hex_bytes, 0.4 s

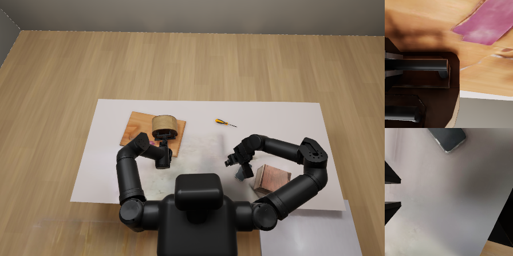R 200 1184 279, -29 95 -8, -91 -30 -28, 24. L -218 1304 487, -6 54 84, -4 -84 53, 14. Camera 1375, -2 92 40, 100 2 0

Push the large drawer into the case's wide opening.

800800800800800800C2F7FD81E82E800800800FFF
